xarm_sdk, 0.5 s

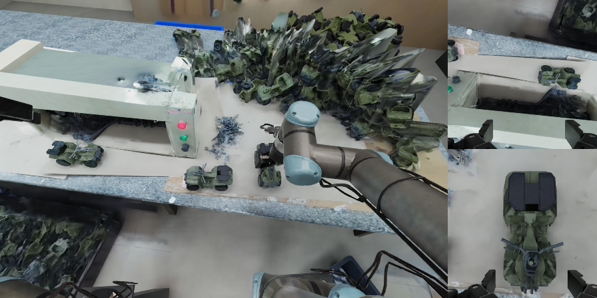R 407 -246 95, 0 0 -100, 0 -100 0, 88. L 374 365 439, 48 1 -88, -1 100 0, 88. Camera 89 -30 753, 54 -5 -84, -5 -100 3
right.set_servo_cartesian([407.2, -245.5, 95.4, 179.9, -0.2, 0.1])
right.set_gripper_position(850)
left.set_servo_cartesian([373.6, 365.1, 439.5, 179.7, 28.9, -179.8])
left.set_gripper_position(850)

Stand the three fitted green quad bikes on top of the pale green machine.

right.set_servo_cartesian([369.4, -361.6, 177.8, 179.9, -0.2, -19.2])
